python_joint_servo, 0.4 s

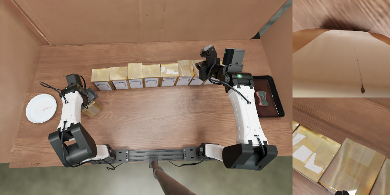R joints -5 85 79 -44 -29 -24, 404 -207 273, 65 39 -65, 50 -87 -3, 0. L joints 20 93 63 -50 -9 -27, 293 382 94, 13 19 -97, 73 -68 -4, 93. Camera 34 43 908, 32 0 -95, -3 -100 -1
right.servo_j([-0.087, 1.475, 1.384, -0.762, -0.506, -0.427])
right.gripper.move(0.000)
left.servo_j([0.345, 1.615, 1.101, -0.874, -0.160, -0.463])
left.gripper.move(0.093)

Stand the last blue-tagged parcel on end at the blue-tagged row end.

left.servo_j([0.356, 1.622, 1.133, -0.873, -0.137, -0.448])
